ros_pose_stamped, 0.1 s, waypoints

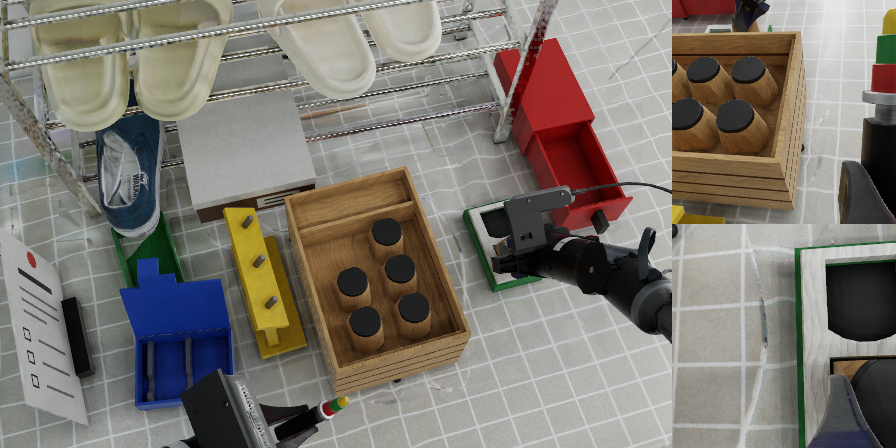R 376 -262 66, 54 11 -83, 5 -99 -9, 38. L 173 83 231, 26 -82 -51, -97 -21 -15, 16. Camera 19 79 997, 43 -10 -90, -22 -98 0
right_pose: {position: {x: 0.3760, y: -0.2625, z: 0.0659}, orientation: {x: -0.957, y: -0.010, z: -0.284, w: 0.052}}
right_gripper: {position: 0.0379}
left_pose: {position: {x: 0.1732, y: 0.0834, z: 0.2310}, orientation: {x: 0.653, y: -0.575, z: 0.421, w: 0.256}}
left_gripper: {position: 0.0158}

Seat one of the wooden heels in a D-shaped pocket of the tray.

right_pose: {position: {x: 0.3808, y: -0.2594, z: 0.0619}, orientation: {x: -0.967, y: -0.015, z: -0.252, w: 0.016}}
right_gripper: {position: 0.0000}
left_pose: {position: {x: 0.1742, y: 0.0826, z: 0.2313}, orientation: {x: 0.654, y: -0.577, z: 0.418, w: 0.255}}
left_gripper: {position: 0.0000}
